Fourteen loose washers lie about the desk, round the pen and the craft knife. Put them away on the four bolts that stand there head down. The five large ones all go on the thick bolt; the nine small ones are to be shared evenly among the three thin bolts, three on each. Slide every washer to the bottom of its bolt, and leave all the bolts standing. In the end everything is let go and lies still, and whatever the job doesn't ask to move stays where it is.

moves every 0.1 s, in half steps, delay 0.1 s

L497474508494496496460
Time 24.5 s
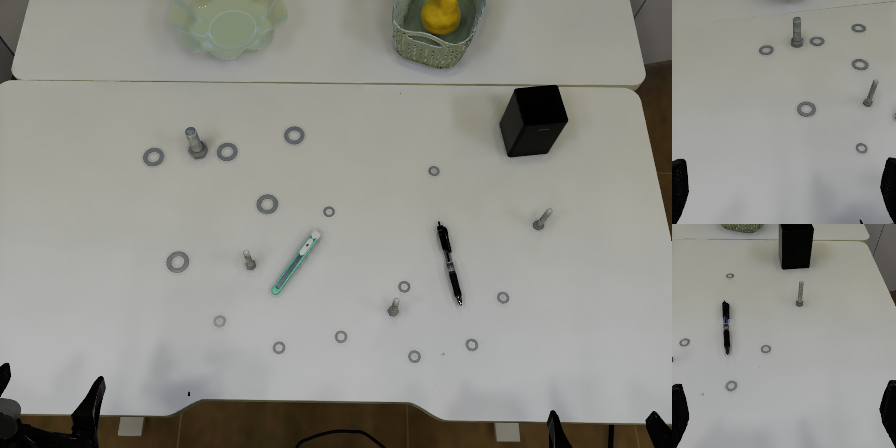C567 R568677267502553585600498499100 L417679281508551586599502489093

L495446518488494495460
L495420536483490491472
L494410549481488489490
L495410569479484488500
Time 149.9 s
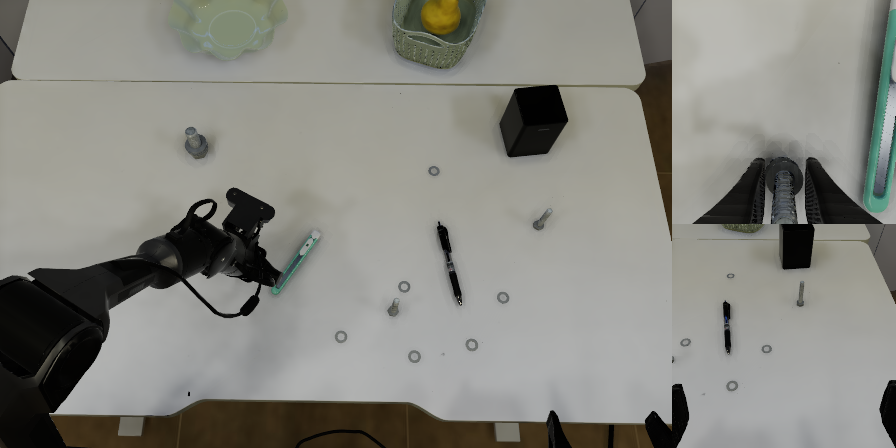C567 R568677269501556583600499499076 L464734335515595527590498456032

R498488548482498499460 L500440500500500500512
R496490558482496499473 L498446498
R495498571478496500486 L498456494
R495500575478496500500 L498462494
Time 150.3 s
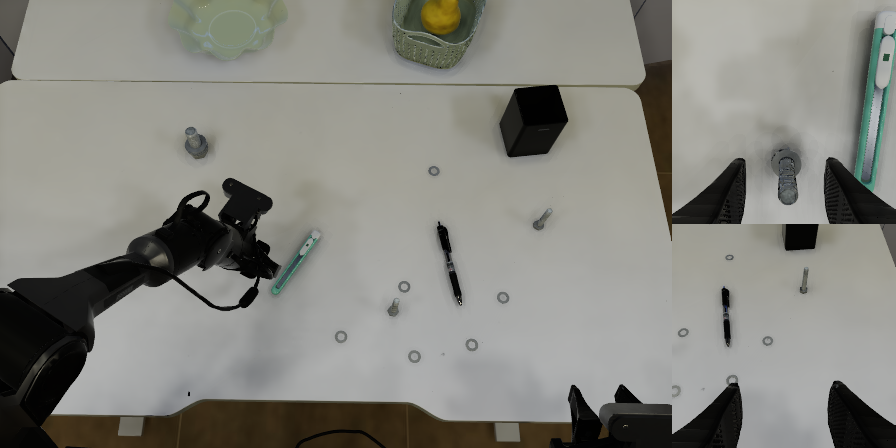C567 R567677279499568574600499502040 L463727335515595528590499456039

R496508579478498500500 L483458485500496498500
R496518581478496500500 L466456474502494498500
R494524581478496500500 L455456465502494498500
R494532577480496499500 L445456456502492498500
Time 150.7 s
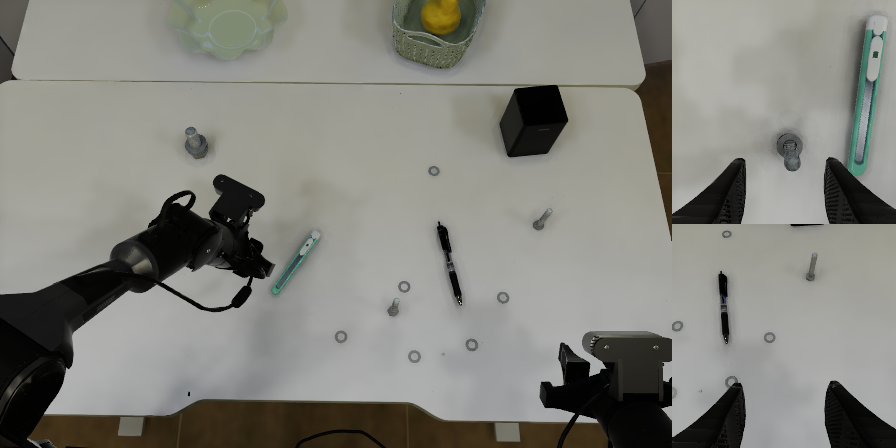C567 R567681291499578563600499503040 L459720332515594530591499458039

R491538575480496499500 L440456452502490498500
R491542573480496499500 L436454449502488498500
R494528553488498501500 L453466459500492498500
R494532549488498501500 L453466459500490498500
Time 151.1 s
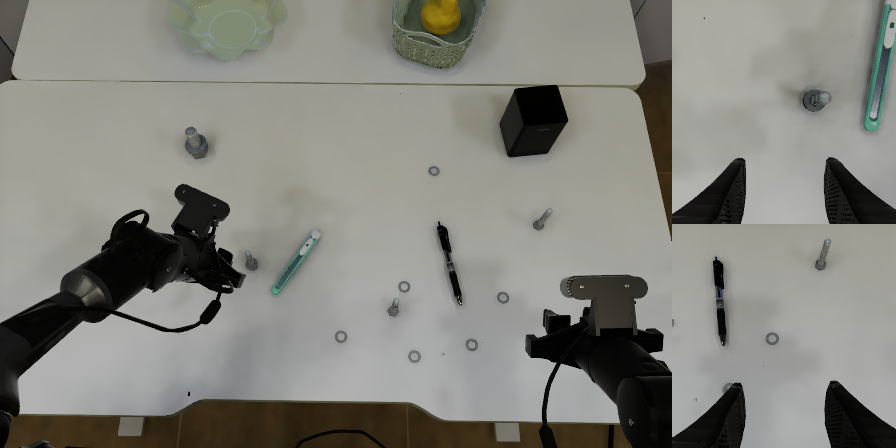C567 R566688301498585553600499504040 L449713326515593534593499463039

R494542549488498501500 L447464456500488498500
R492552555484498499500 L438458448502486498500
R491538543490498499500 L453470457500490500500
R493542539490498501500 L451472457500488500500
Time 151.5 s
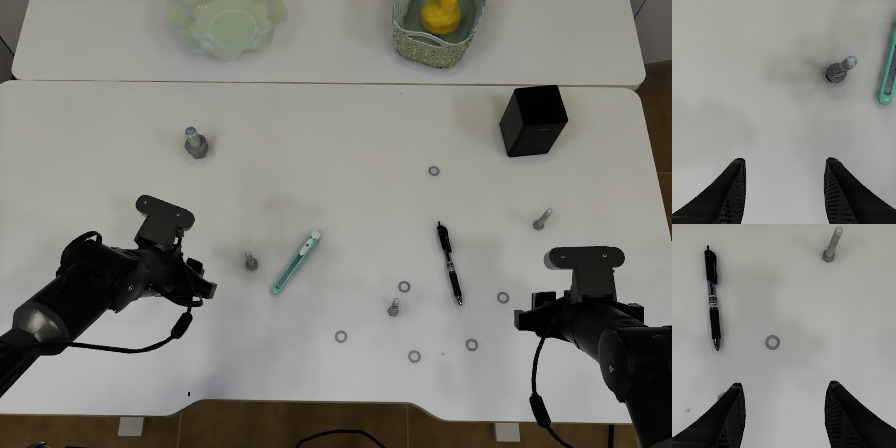C567 R565697308498590544600500505040 L441707320513592537595499469039

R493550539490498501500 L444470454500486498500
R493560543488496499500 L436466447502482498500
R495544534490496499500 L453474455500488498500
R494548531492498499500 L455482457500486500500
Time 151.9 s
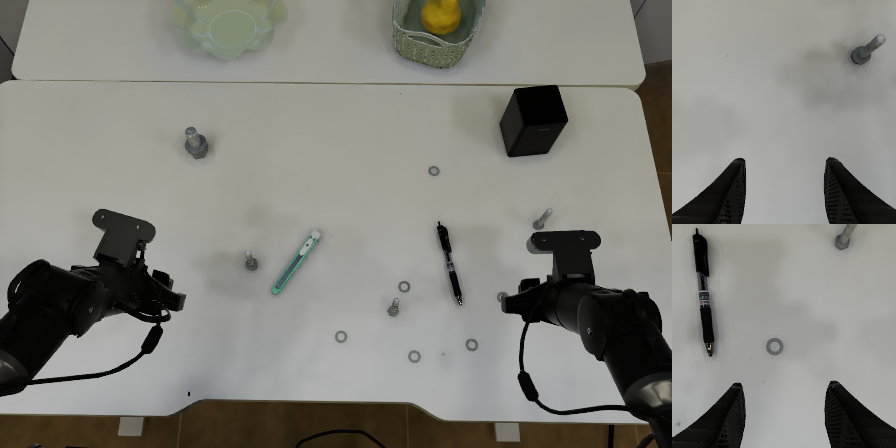C567 R565705313498593538600500506040 L432703314511591540597498477039

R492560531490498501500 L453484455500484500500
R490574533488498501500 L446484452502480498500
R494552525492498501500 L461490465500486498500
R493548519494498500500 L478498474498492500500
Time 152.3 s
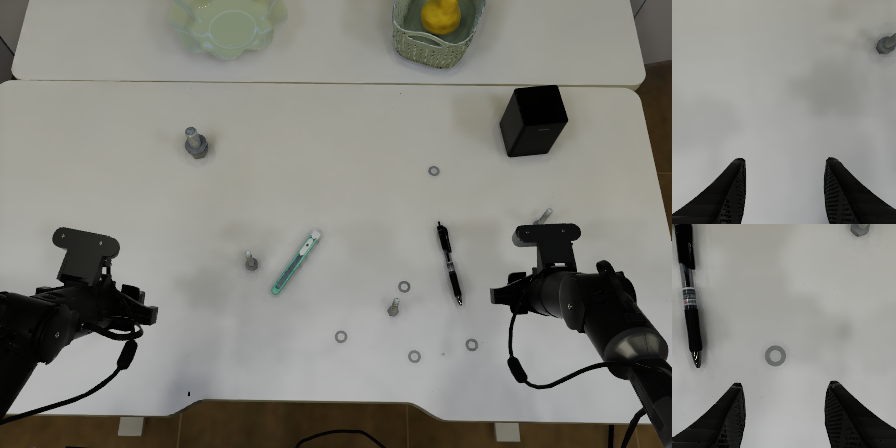C567 R564716317498595530600500507040 L424700309507590543599498488039

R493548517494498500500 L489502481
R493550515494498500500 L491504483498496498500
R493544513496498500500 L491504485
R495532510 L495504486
